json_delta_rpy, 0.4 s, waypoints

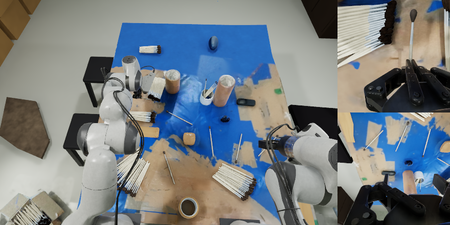R 346 -350 381, 45 -1 -89, -2 100 -2, 88. L 755 280 64, 1 -3 -100, -97 23 -2, 6. Camera 43 51 1140, 49 3 -87, 5 -100 0

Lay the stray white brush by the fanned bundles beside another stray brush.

{"left": {"position": {"x": -10.4, "y": 1.4, "z": 7.0}, "rotation": {"roll": 0.6, "pitch": 1.2, "yaw": -0.4}, "grip": 0.00}}
